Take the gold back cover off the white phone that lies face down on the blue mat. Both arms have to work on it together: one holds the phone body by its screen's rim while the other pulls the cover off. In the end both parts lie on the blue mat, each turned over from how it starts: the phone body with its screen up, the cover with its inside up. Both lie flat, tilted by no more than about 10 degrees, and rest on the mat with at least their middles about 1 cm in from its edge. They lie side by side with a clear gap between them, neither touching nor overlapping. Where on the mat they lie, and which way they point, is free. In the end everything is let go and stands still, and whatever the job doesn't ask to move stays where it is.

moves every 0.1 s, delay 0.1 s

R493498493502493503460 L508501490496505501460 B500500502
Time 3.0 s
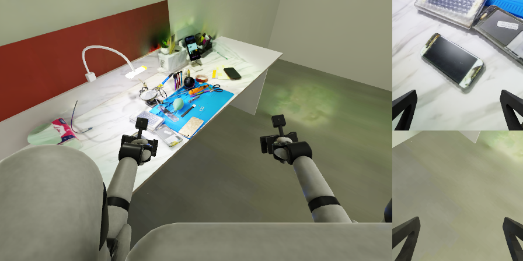C546 R582657386509564576598481505090e575605266 L442660381485566573598522500090e454605264

R485495485505486507460 L515501479491510502460
R484496479505483508460 L519503473490513503460
R484500476504483507460 L518506471489513503460
R486497479505483507470 L518506470488513503471
R485495480506483508487 L517503472489512503488
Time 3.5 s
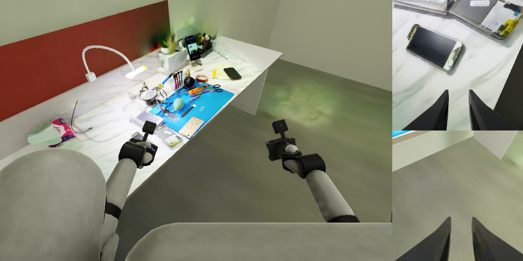C546 R574654379482557580596491528016e582606255 L449660372494575565594526480015e447604260

R484495479505483507500 L517502473490512503500
R483496478505483507500 L518504472489513503500
R483495479505483508500 L518503472489513503500
R484495479505483508500 L516500474490512503500
R484495479505483507500 L516498476490512503500
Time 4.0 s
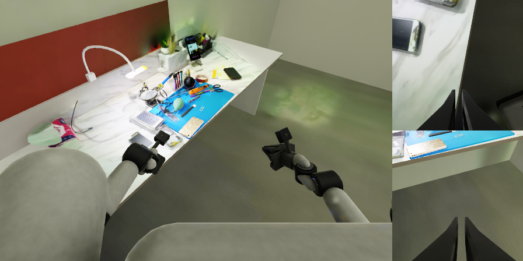C546 R563650369447541574582500558007e589605246 L460661357503587549584524452007e437598258

R484496479505484507500 L516499475490512503500
R485497479505484508500 L516499476490512503500
R484497479505483508500 L515499476490513504500
R485496479505483507500 L516498476490513503500
R484495480505483507500 L516497477490512503500
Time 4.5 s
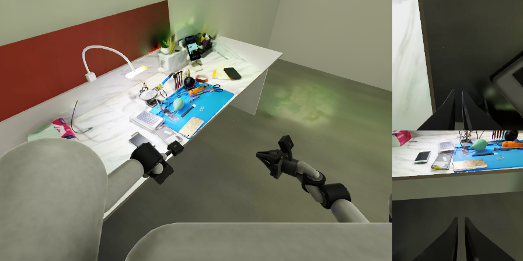C546 R555647358423525558561503579007e591604244 L470662344507595531569518430007e431590262

R484494481505483508500 L515498477490512504500
R483493481505483508500 L516498477490512503500
R484492484506485507500 L513498479491510503500
R485492487505487506500 L509499483493508504500
R488494490504490506500 L507500486494507503500
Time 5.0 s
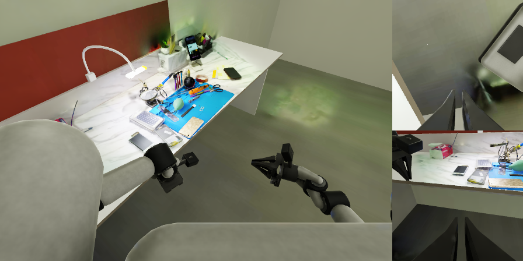C546 R548645349408512538538502592007e590603247 L478661333507598516554510416007e429583269

R494495495502494503500 L504499492496504501500
R494496496502495503500 L503499494496503501500
R493496494502494503500 L504501491496503501500
R493496495502494503500 L505501490496503501500
R493496495502495503500 L505500491496503501500e501492508
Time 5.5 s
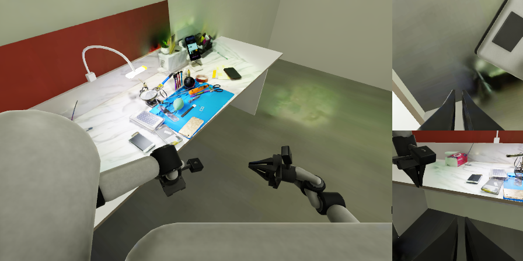C546 R544644346404505528528501596007e589604249 L480662329505599509547506412007e429579272

R494496496502495502500 L504500493496502501500e501492509
R494496496502495502500 L503499496498502501500
R495496497502496503500 L505499494498503501500
R496496498501497502500 L504501493497502500500
R497498498 L501500497
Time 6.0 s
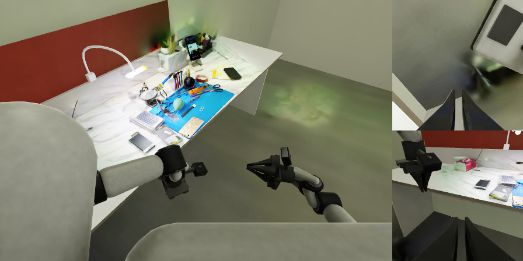C546 R542643343402501521521499598007e588604251 L483662325503600505541503409007e429577275

R498498499 L500501497
R498498500 L500501497
R499498500 L501501497
R499498499 L501501497
L500501497
